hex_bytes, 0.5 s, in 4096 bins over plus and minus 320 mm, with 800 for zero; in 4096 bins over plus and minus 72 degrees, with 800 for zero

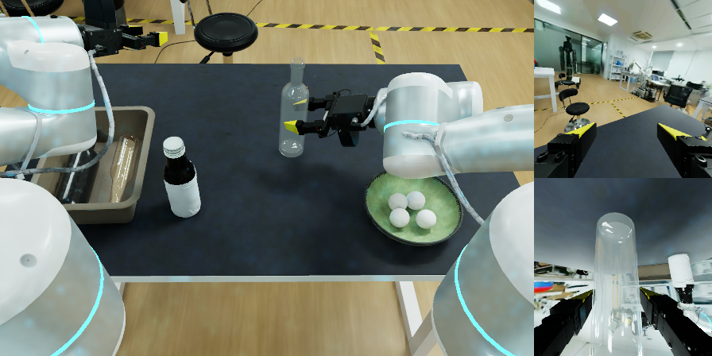R 63 673 775, -87 37 31, -34 0 -94, 61. L -246 532 877, 62 30 72, 78 -18 -59, 82. Camera 789, 1 75 66, 100 -1 0

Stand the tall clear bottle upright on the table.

81B8068107FD7FD801000800800800800800800000
